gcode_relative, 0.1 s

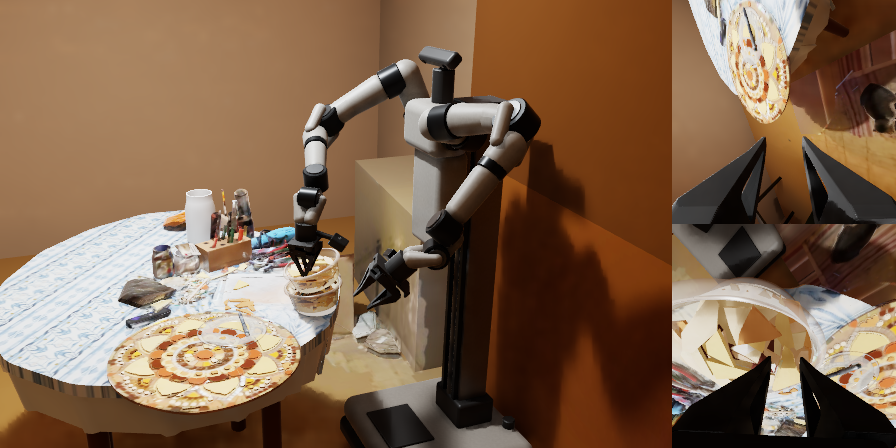R 415 99 131, 1 -2 -100, 61 79 -1, 31. L 377 401 181, 64 -30 -71, -64 30 -70, 40. Camera 922 1696 870, -33 -88 -34, -94 35 0

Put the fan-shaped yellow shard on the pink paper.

T1 G91 G1 X0.0 Y0.0 Z0.0 A0.0 B0.0 C0.0 S30.3
T2 G91 G1 X0.0 Y0.0 Z0.0 A0.0 B0.0 C0.0 S40.3
